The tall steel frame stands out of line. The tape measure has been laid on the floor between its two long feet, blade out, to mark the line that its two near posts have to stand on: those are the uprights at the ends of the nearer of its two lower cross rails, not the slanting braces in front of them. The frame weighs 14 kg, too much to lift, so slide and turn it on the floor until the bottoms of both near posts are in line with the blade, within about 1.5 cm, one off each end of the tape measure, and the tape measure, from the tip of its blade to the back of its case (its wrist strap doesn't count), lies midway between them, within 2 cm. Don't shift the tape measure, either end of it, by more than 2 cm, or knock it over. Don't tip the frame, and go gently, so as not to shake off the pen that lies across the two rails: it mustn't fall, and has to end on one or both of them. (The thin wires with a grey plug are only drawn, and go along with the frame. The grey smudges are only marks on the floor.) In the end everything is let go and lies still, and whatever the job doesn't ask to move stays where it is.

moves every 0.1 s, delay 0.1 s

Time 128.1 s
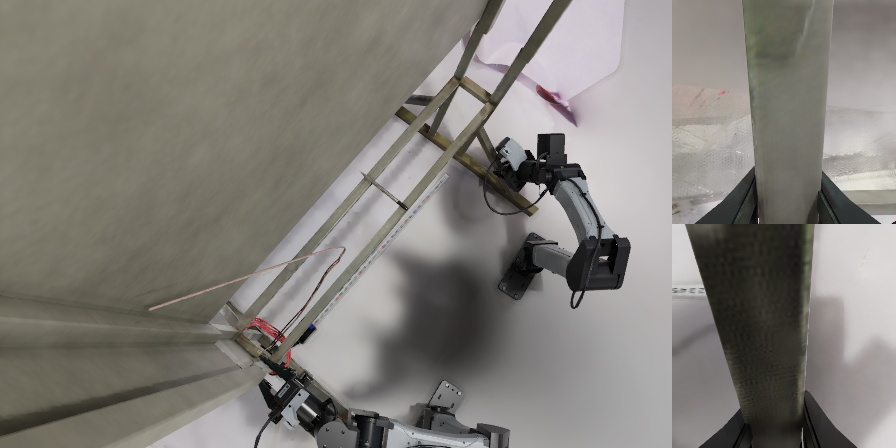C576 R616824370458583536566500575022 L462733241424491564564501577027

R553517484492522480490 L532467530501517510490
R552517485492522480490 L532467530501516510490
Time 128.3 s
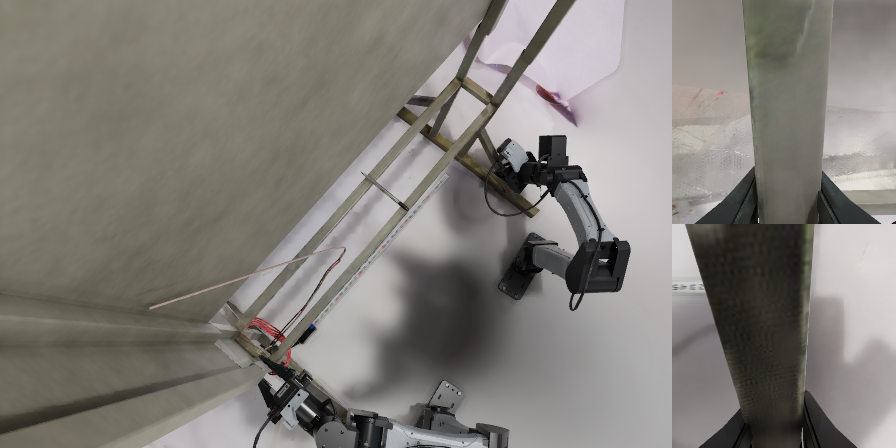C576 R617824369458583537566500575022 L462733241424491565565501576027

R552517485492522480490 L532467530502516510490
R552517485492522480490 L532467530502516510490
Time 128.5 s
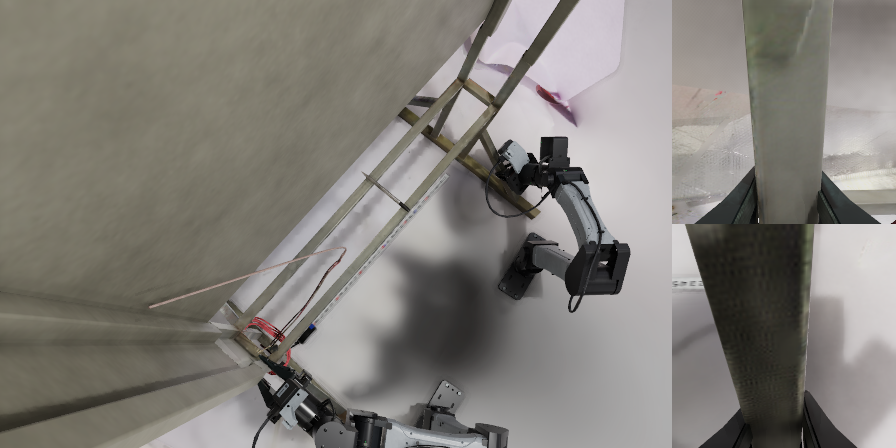C576 R617824368458583537567500574022 L462733241425491565565501576027

R552517485492522480490 L532467530502516510490
R551517485492522480490 L532467529501516510490
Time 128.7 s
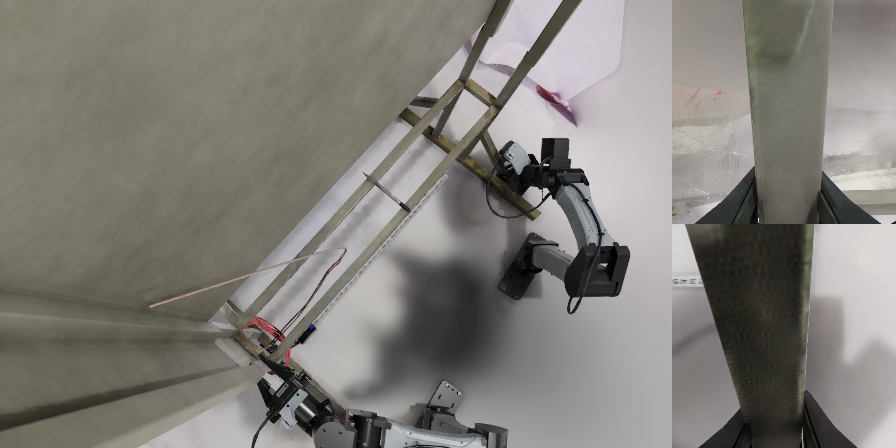C576 R618824367459583537567500574022 L462733241425491566566500575027

R550517487492522480490 L532467529502516510490
R549517488492521480490 L533467529502515510490
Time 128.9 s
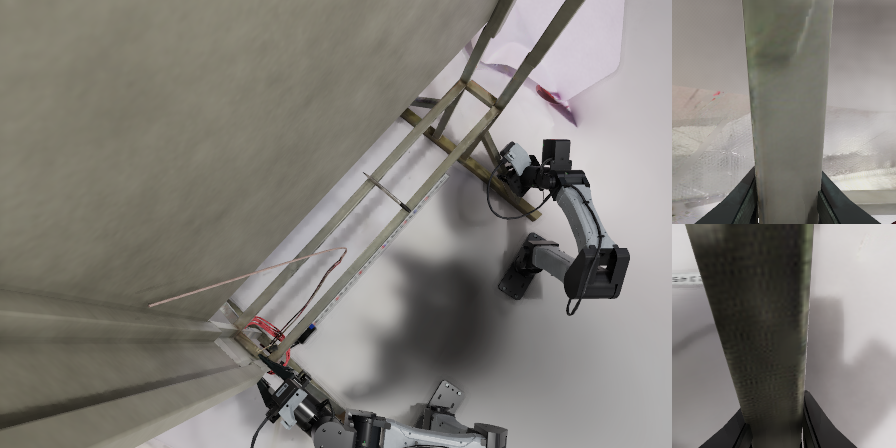C576 R618824367459583538568500574022 L462733241425491566566501575027

R540514492493517483490 L527472524501512509490
R531512495495514487490 L521477518501510507490
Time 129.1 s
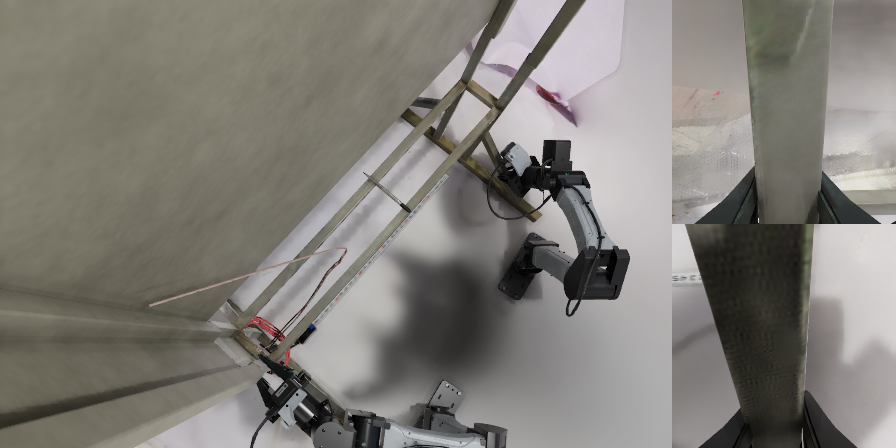C576 R618824367459583538568500574022 L462733241426491566566500575027

R525510497496511490490 L517481514501507505490
R519508498497508492490 L514485511501506504490
R515507499498506494490 L511487508501504504490
R514507499498506494490 L510488508501504503490
R511505499499505495490 L508490506501503502490
R508505500499503496490 L507492504501502502490
R506504500499502497490 L505493502501501501490
R503502501500501498490 L503495500
R501501501501500500490 L502497499501500500490
R499501501501499500490 L501498498501499500490
L501498499
L502498500
L502498500
L502498500
L502498500
L502498499
L501498499
L501498499
L501498499
L501498499
L501498499
L501498499
L501498499
R500501500500500500540 L500499499500499500538
R500500499500500500540 L500500500500499500538
R506490497500500499532 L505501494500499500529
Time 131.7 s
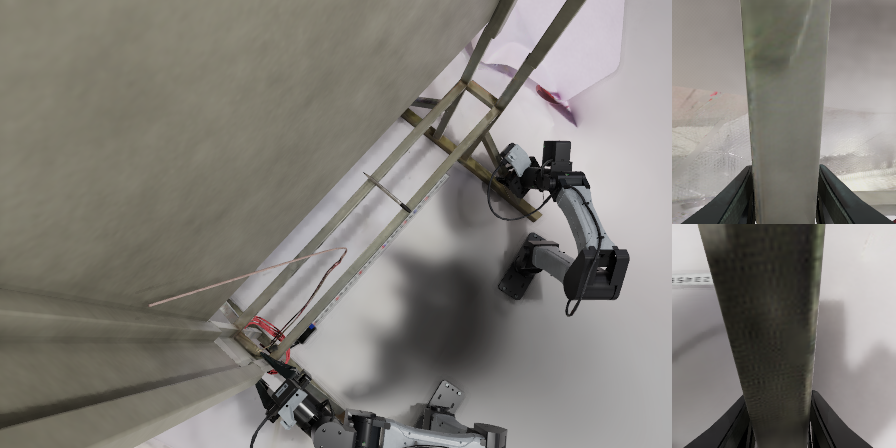C576 R617824366456582536567503574045 L462733242427490567568499574048

R516479498502502495500 L508503486498496502500
R522465499505502493500 L515504479497495502500
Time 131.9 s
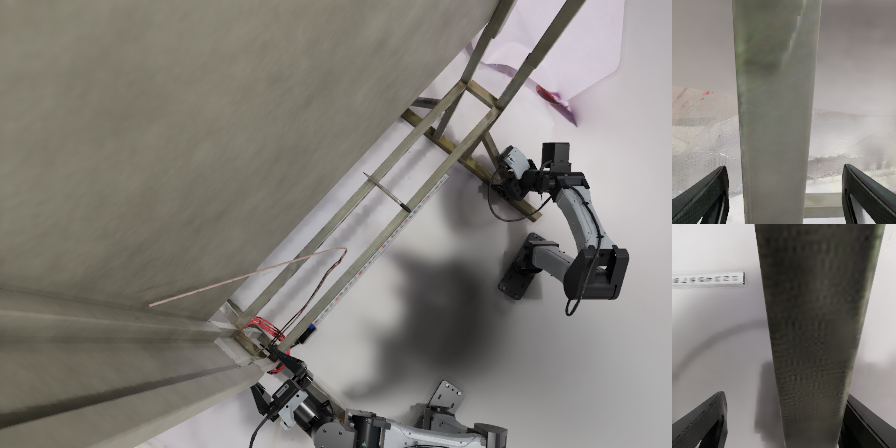C576 R616825362452582531566511574063 L464731242429489569570497571064

R525452502509501492500 L517510473496494501500
R525449503510500491500 L514515473496494500500
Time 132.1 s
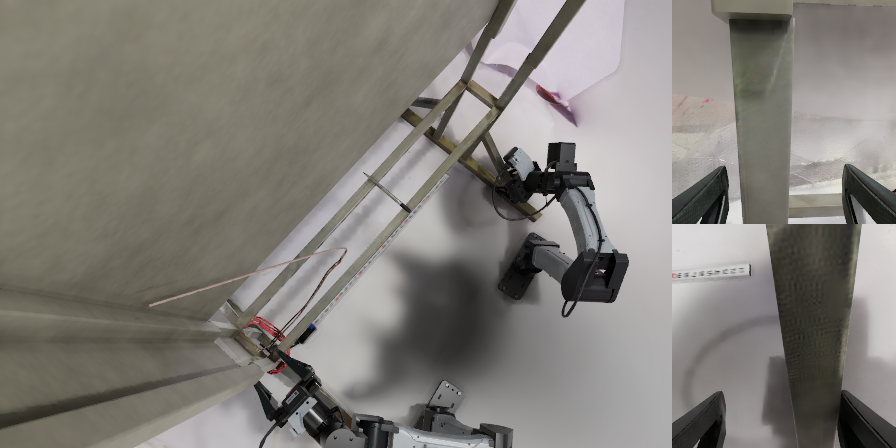C576 R619819359452582530567513573063 L469728239429486569570498572064

R523450504511499491500 L512518475495495498500
R522454505510499490500 L509519477495495497500
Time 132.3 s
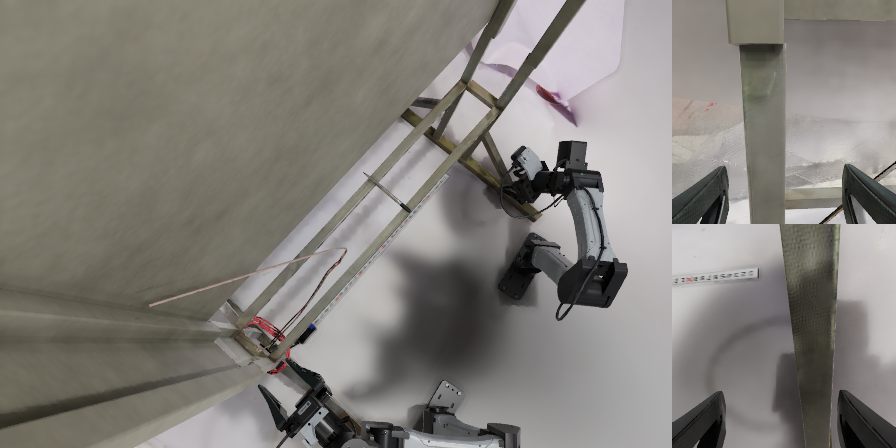C576 R620813358451582530567513573063 L473728235429486569570499572064

R521459505510499490500 L507517479496495498500
R520464505509499489500 L505517482496495498500
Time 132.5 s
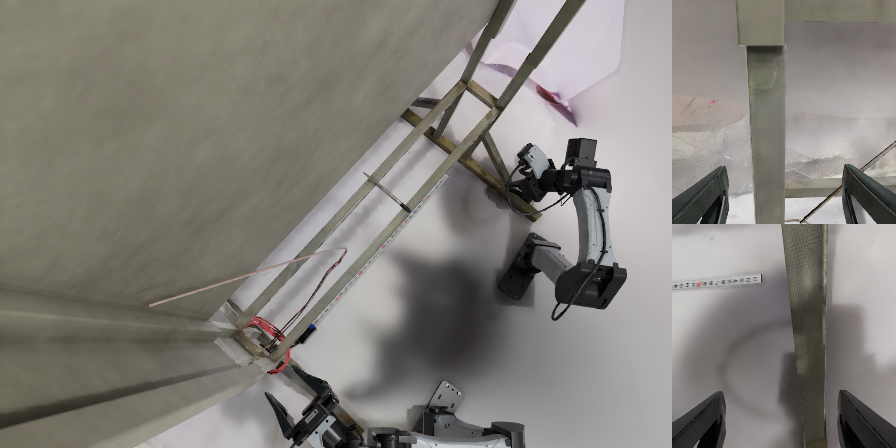C576 R622807358450581532567512573063 L476727232429486569570499572064

R518473504508500489500 L500519486496495497500
R517476505507500489500 L497518487496494497500
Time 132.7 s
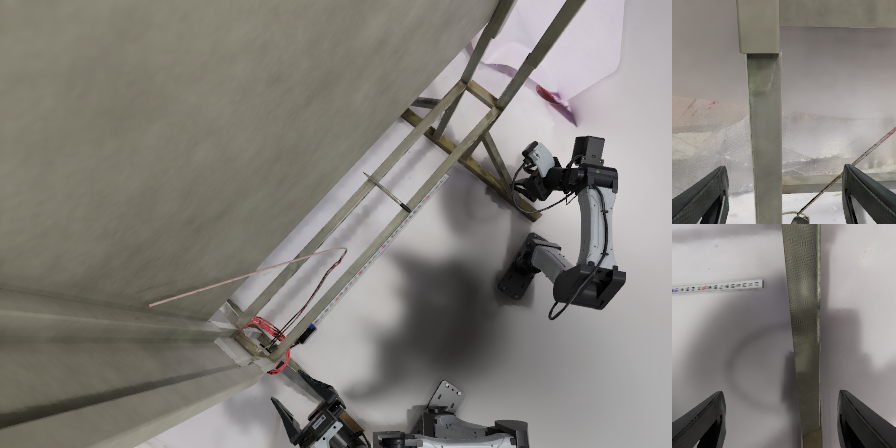C576 R623803358450580533566511574063 L478727231429486569570499571064

R517479504506501490500 L495518487496494498500
R516479505506501490500 L495517487497494498500
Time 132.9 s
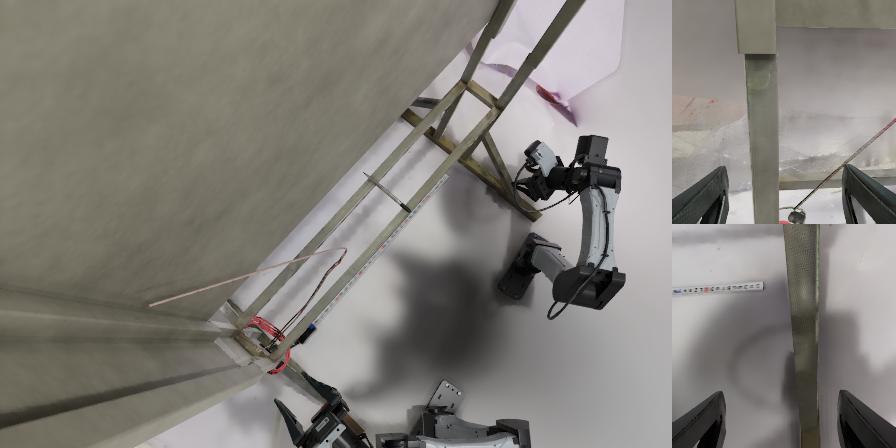C576 R623801357450580533566511574063 L479727230429487570570499571064

R516482504505501490500 L494517487497494498500
R515483504505501489500 L494517488497494498500
